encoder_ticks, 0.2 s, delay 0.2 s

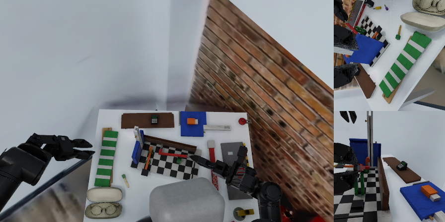R joints 16 -21 -11 -113 -108 65 -19, 345 -90 129, 45 80 -40, -9 -41 -91, 12. L joints -79 102 -84 -120 -125 -35 51, 351 349 225, 20 -56 -80, 85 51 -14, 26. Camera 75 47 1248, 41 -1 -91, 1 -100 2
2231,1810,1919,760,820,2790,1833,12,1150,3207,1089,685,628,1653,2626,26

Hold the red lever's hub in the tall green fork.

2235,1803,1925,759,823,2784,1841,0,1150,3207,1089,685,628,1653,2626,27
